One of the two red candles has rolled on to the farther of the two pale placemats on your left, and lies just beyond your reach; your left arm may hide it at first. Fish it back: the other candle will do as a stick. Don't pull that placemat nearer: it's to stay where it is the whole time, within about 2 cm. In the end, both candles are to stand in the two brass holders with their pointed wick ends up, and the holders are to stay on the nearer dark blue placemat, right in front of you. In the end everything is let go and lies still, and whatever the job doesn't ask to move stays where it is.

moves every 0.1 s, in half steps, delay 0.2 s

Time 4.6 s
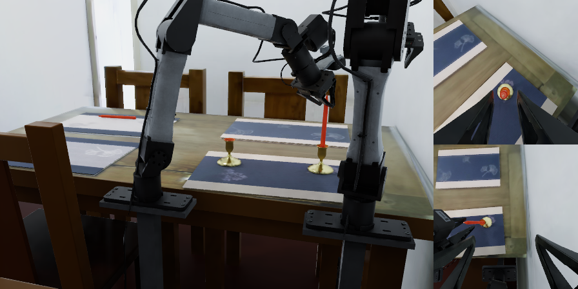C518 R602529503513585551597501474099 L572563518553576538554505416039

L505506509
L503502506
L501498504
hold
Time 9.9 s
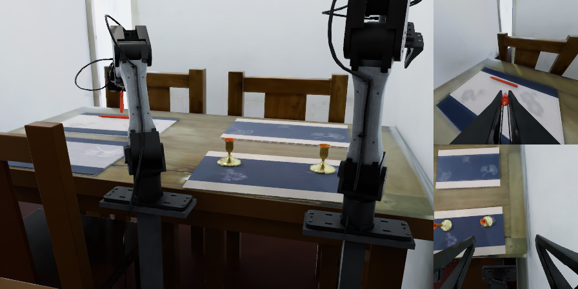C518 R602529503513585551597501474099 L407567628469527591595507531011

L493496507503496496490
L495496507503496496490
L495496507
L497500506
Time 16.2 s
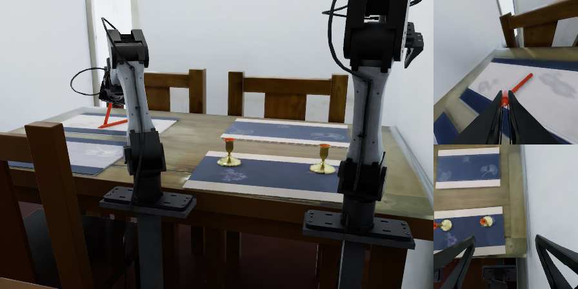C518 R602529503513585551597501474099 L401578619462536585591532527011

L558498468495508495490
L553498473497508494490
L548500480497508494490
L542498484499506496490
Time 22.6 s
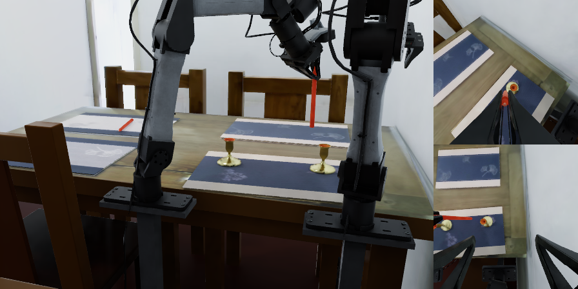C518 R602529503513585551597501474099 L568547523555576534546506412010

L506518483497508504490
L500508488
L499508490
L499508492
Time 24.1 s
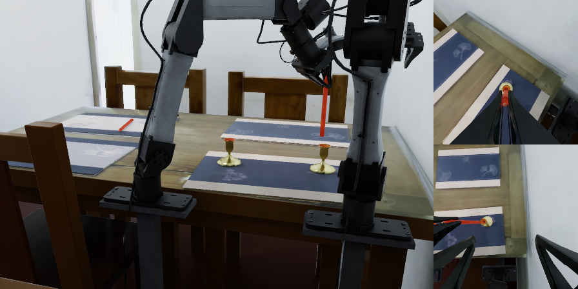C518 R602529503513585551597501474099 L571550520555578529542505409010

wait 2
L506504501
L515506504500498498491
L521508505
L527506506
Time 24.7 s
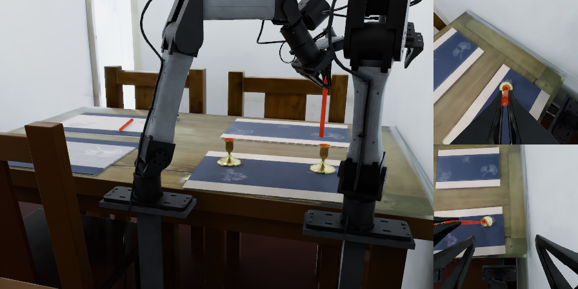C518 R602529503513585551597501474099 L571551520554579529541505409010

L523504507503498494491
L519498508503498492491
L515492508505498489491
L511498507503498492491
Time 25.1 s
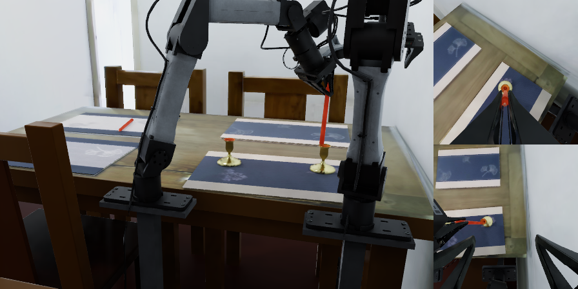C518 R602529503513585551597501474099 L573555520553580527540505409010

L509498507503498492491
L509494507503496492491
L509494507505496491491
L507494505503498492491
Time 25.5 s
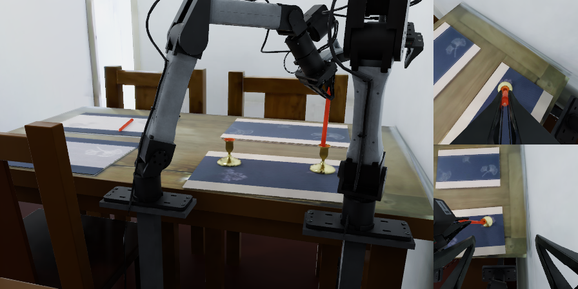C518 R602529503513585551597501474099 L574558520553580528540505409010

L504498503503498492490
L502498502501498494491
L504496503503498492491
L507488505503498490491
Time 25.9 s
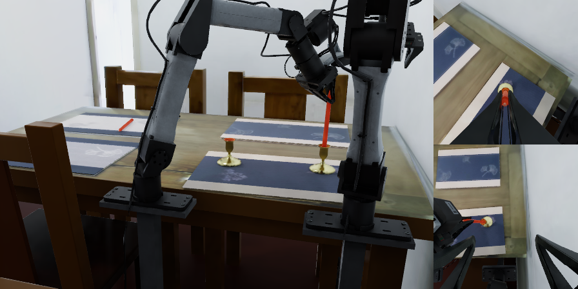C518 R602529503513585551597501474099 L574562520553580528541505409010

L507486505505498489491
L504482503505498489491
L503486504503498492491
L502492502503498494491
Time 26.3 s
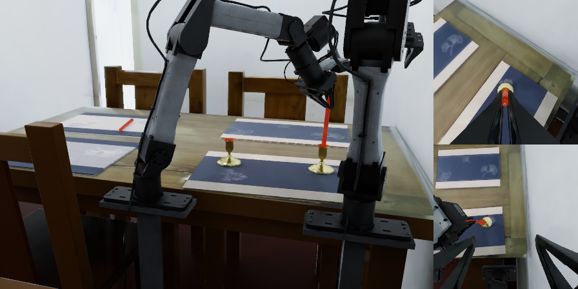C518 R602529503513585551597501474099 L574564520553580528541505409010

L502494502501498494491
L503494504501498494491
L503492504501498496491
L503492504
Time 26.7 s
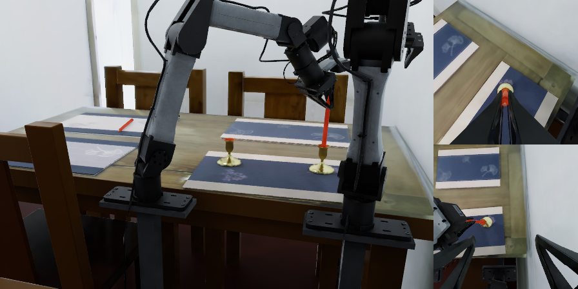C518 R602529503513585551597501474099 L574564520554580528541505409010

L503492504
L503492504
L503492504
L503492504
L502494502
L502494502
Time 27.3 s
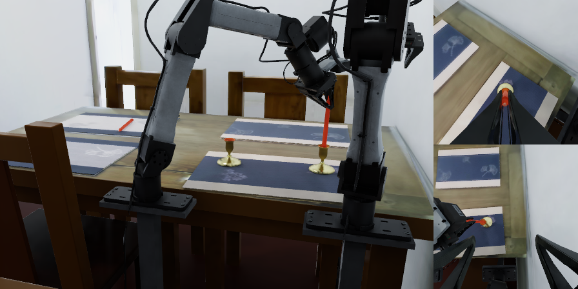C518 R602529503513585551597501474099 L574564520554579528541505409010

L500494502
L500494500
L500494500
L500494500
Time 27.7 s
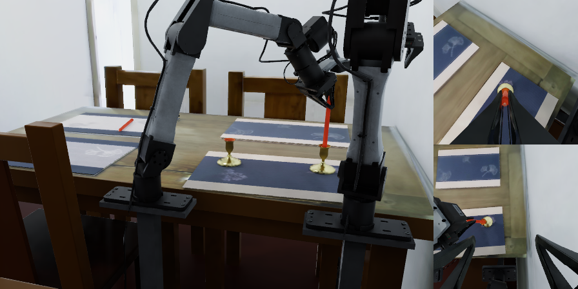C518 R602529503513585551597501474099 L574564520554579528541504409010

L500494500
L500494500
L500494500
L500494500
L500494500
L500494500500500498529
L500496500500500498529
L500496500500500498522
L498496500
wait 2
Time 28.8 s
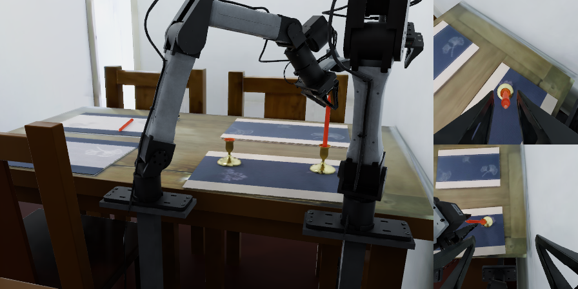C518 R602529503513585551597501474099 L575563520555579529541504409038

L482486502500498502500
L466472504500496502500
L426460520502490502500
L390458535502484502500
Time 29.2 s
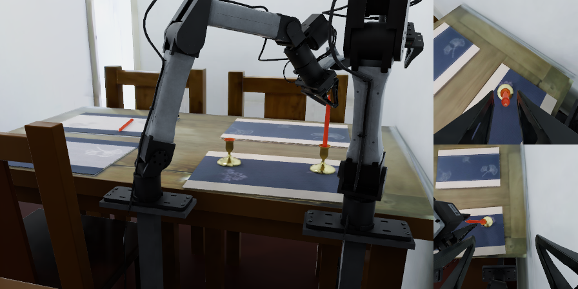C518 R602529503513585551597501474099 L574561520556578529541504409038

L356476558501478504500
L348494569501476504500
L350514570501478506500
L354526570501480508500
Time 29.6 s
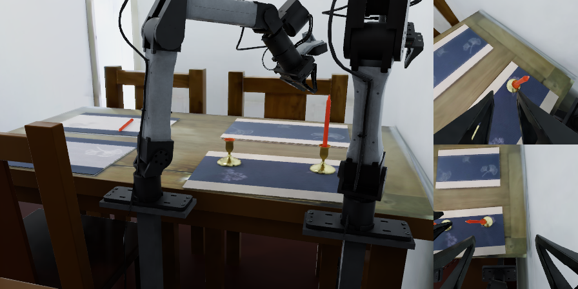C518 R602529503513585551597501474099 L554553528554575538553504415038

L362528573501482506500
L367524574503484504500
L371524576504484501500
L373526575504486499500
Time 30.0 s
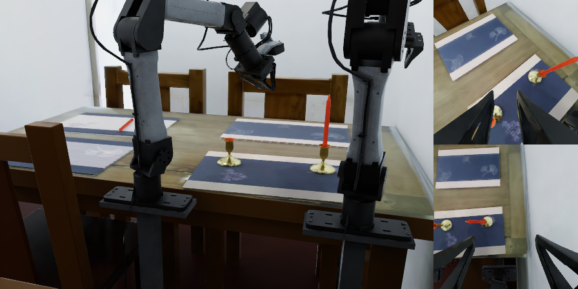C518 R602529503513585551597501474099 L528556541545576546567505426038

L375528577506486499500
L378528581506488499500
L380530581506488499500
L380530583506488499500
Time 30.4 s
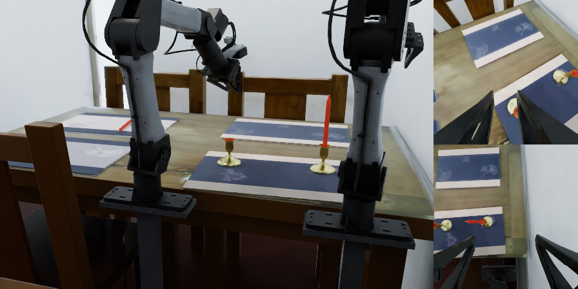C518 R602529503513585551597501474099 L504560554538575554578506438038

L382540584504488499500
L382550586502488500500
L381554589502488500500
L381550591504488497500
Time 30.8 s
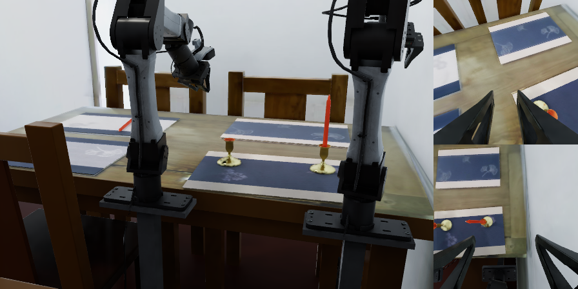C518 R602529503513585551597501474099 L481563567530573561586507450038

L380542597506488497500
L381532603510486499500
L379528605512486498500
L379534603510486499500
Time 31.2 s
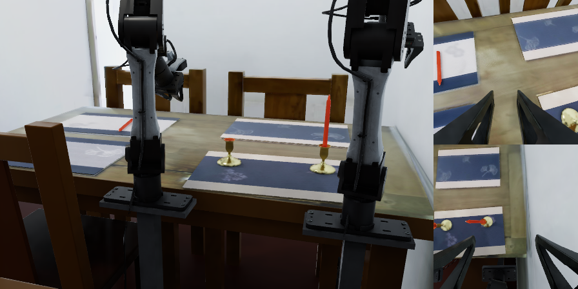C518 R602529503513585551597501474099 L459572580522573564592506462038

L375540604508484499500
L375546604508484499500
L376552601508482499500
L376558601506482497500
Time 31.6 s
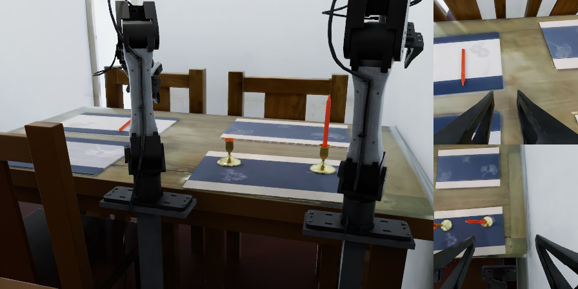C518 R602529503513585551597501474099 L438577595514571569596506474038

L384562596506482497500
L389566593503482496500
L411568576501484496500
L428568564499486496500
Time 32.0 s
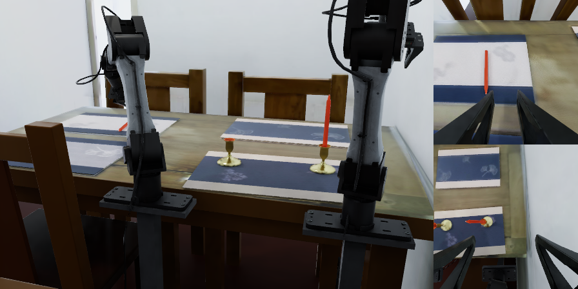C518 R602529503513585551597501474099 L418585610506568573599507485038

L455564542497490496500
L472558530497494496500
L482546517
L485534512
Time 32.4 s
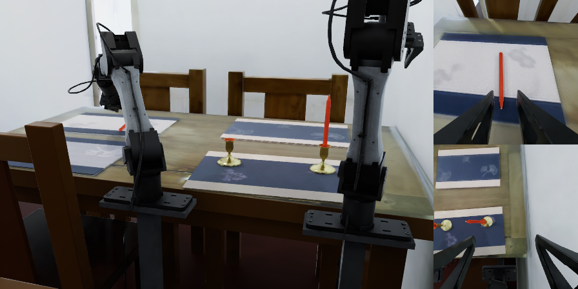C518 R602529503513585551597501474099 L411592618503567574599506490038

L487528508
L489526506
L489530506
L489530506
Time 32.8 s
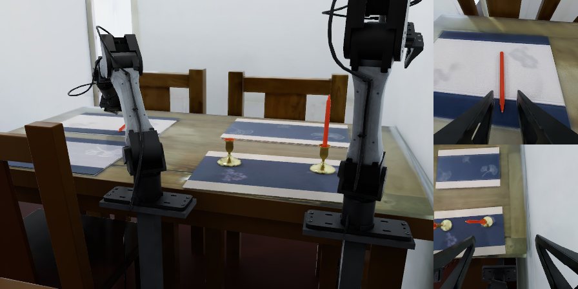C518 R602529503513585551597501474099 L410593619503567574599506490038

L490528503
L494522499
L498508500
hold
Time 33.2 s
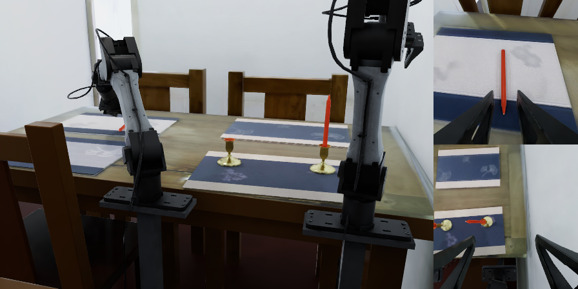C518 R602529503513585551597501474099 L409597619503568573599505491038

L500496502
hold
hold
hold
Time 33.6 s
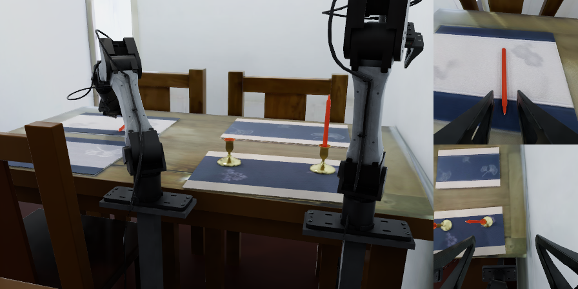C518 R602529503513585551597501474099 L409596619503568573599505491038

L500516512
L499530524
L501538526
L504544518
L504538512498498500500
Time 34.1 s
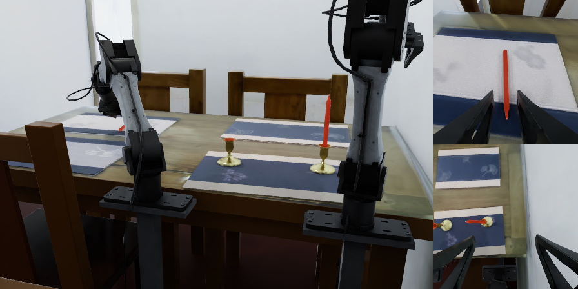C518 R602529503513585551597501474099 L407599622503567574600505492038

L502526514
L504518516
L506516513
L509516509
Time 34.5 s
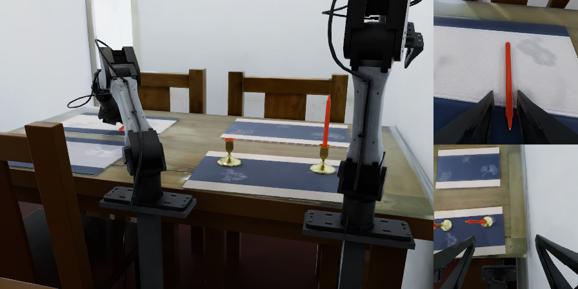C518 R602529503513585551597501474099 L406605623502568573600505493038

L509518507
L509520505
L508520503
L510518501
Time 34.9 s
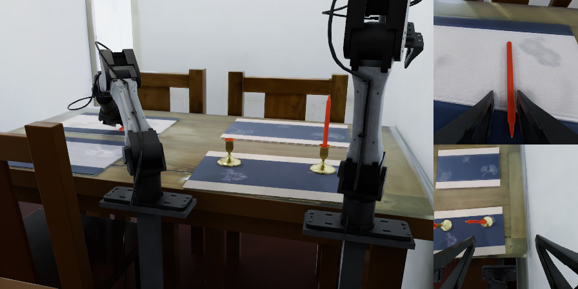C518 R602529503513585551597501474099 L406606624501567574600506493038

L510516501
L512516498
L512516498
L512516498
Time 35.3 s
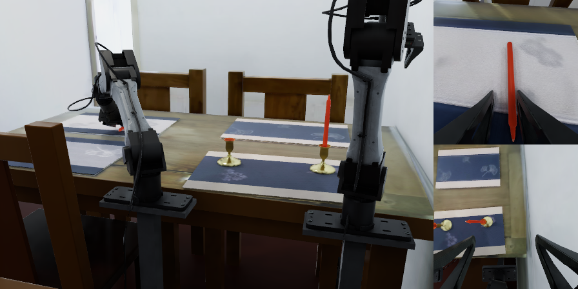C518 R602529503513585551597501474099 L406606624501567574600506493038

L512516496
L510516497
L505514495
L501508496
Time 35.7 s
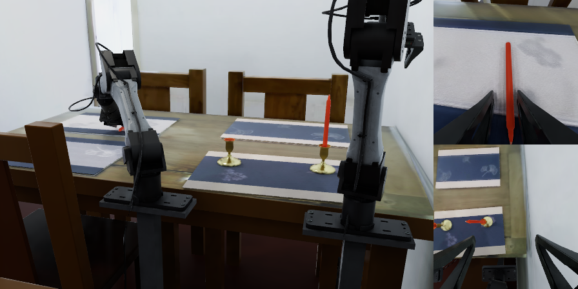C518 R602529503513585551597501474099 L407607625501567574600506493038

L497504496
hold
hold
L500502498498500498462
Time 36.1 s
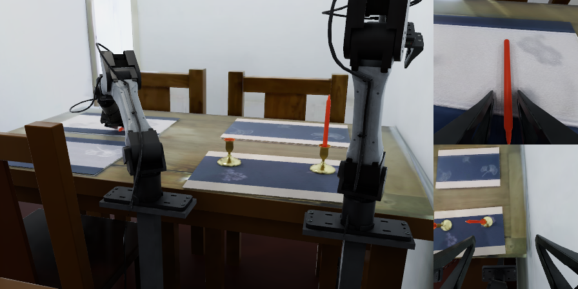C518 R602529503513585551597501474099 L408608624502567574600506493038

L500502498498500498462
L500502498498500498484
L500500498498500500490
L500500498498500500490
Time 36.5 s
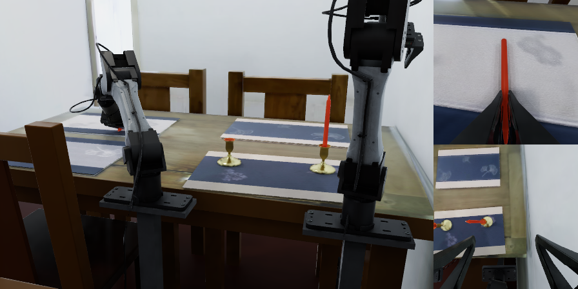C518 R602529503513585551597501474099 L408608625502567574600506493011

L500500498498500500490
L508480485496498499490
L515460474496496497490
L537430447487490490490
L556402424480484485490
L581376409475476477490
